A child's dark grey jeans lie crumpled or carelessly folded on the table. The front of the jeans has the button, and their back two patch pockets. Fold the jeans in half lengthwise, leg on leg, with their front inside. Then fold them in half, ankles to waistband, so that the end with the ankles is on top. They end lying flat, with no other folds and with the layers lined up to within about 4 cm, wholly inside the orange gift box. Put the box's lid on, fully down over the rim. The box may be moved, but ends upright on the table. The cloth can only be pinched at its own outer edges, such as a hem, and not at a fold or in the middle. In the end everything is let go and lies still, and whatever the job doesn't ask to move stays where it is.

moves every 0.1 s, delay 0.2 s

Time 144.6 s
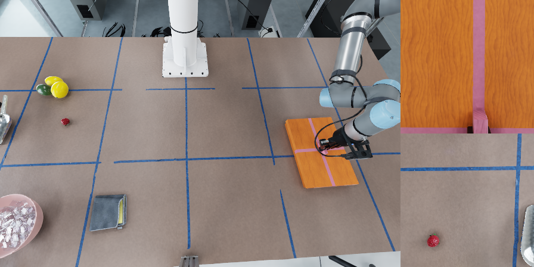C565 R317653340512599505401512496088 L647693322501600500400501492015

L501490500500500500526
L501483500500500500511
L501469500
L502458501
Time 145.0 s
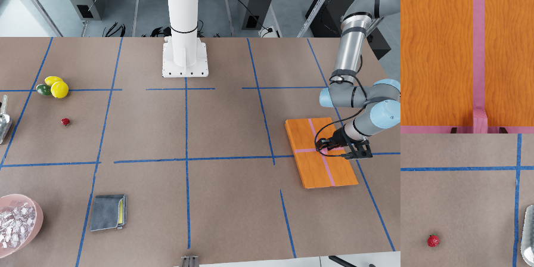C565 R317653340512599505401512496088 L647692322501600501400501492050

L507445507
L512435512
L522428523
L530424532
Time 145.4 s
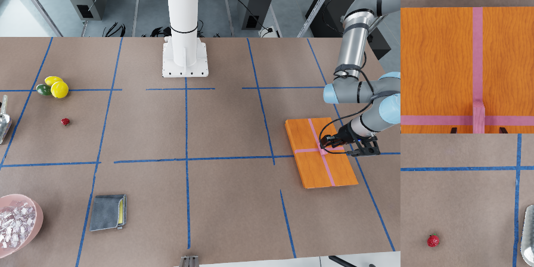C565 R317653340512599505401512496088 L648683323501600501400501493050

L537423540
L542423546
L541429545
L539435543
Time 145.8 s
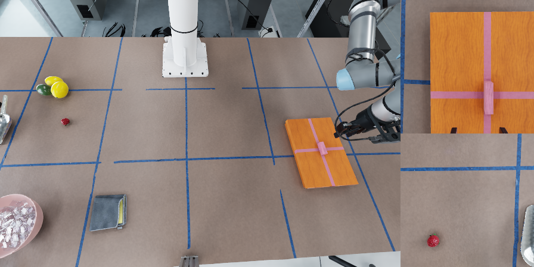C565 R317653340512599505401512496088 L654666329501600501400501493050

L531448535
L524460528
L516473518
L510484511
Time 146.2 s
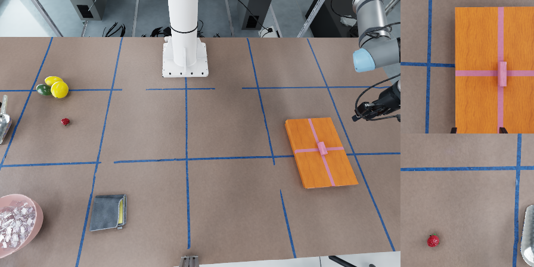C565 R317653340512599505401512496088 L663650339501600501400501493050

L505491506
L503495503
L501497501
L501498501
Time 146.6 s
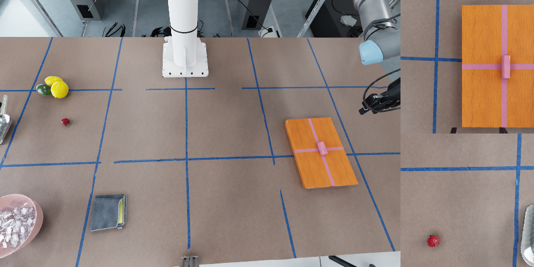C565 R317653340512599505401512496088 L666646343501600501400501493050

hold
hold
hold
hold
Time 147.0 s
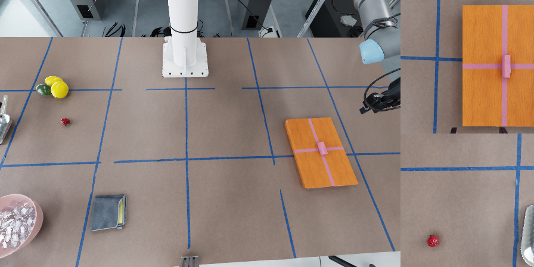C565 R317653340512599505401512496088 L666645343501600500400501492050

hold
hold
hold
hold
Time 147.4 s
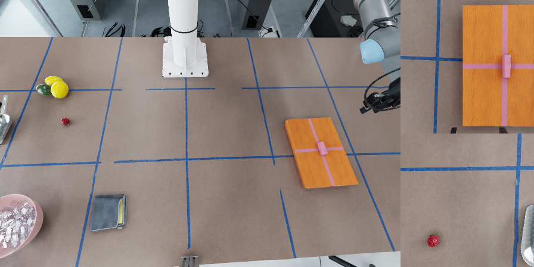C565 R317653340512599505401512496088 L666645343501600500400501492050

hold
hold
hold
hold
